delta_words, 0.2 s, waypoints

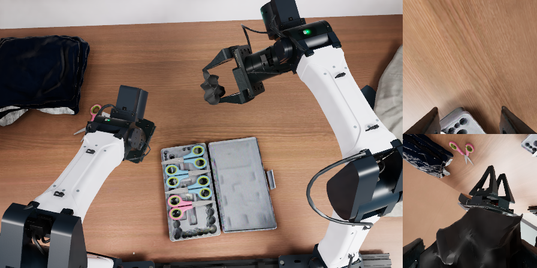R 27 630 355, -81 59 -3, 35 43 -83, 68. L -159 802 290, 0 95 30, 37 -28 89, 45. Camera 896, 0 93 36, 100 0 0

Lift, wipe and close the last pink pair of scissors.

R right 0 close 40 L left 37 down 9 away 24 tipnear 2 ccw 9 tipleft 8 open 1
